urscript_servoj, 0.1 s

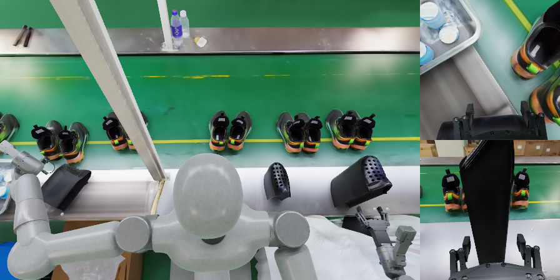R joints -78 13 73 -95 64 -9 63, 82 -604 231, 97 -6 -22, -5 -100 5, 69. L joints 76 83 -68 -72 -128 39 45, 320 764 138, 28 45 -85, 86 -51 1, 70. Camera -106 14 1185, 47 -2 -88, -2 -100 1
servoj([-1.3624, 0.2246, 1.2722, -1.6625, 1.1232, -0.1555, 1.1018]) # right
rq_move(4) # right
servoj([1.3246, 1.4546, -1.1949, -1.2588, -2.2337, 0.6754, 0.7791]) # left
rq_move(0) # left

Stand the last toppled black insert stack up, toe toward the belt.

rq_move(0) # right
servoj([1.3859, 1.5185, -1.1015, -1.1839, -2.2572, 0.5838, 0.6867]) # left
